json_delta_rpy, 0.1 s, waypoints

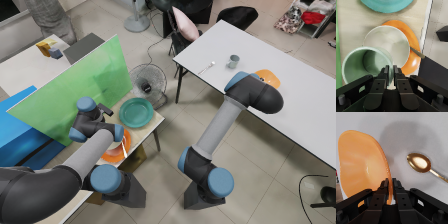R 718 -654 103, 40 -49 -78, -49 60 -63, 7. L 286 354 221, 0 0 -100, -55 -84 0, 8. Camera -143 -17 1229, 49 1 -87, 3 -100 1

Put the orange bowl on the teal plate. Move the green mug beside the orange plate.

{"right": {"position": {"x": -0.2, "y": 0.2, "z": -1.1}, "rotation": {"roll": -0.1, "pitch": -0.2, "yaw": -0.3}, "grip": 0.00}, "left": {"position": {"x": -23.1, "y": 95.5, "z": -59.1}, "rotation": {"roll": 0.0, "pitch": 0.1, "yaw": 21.5}, "grip": 0.00}}
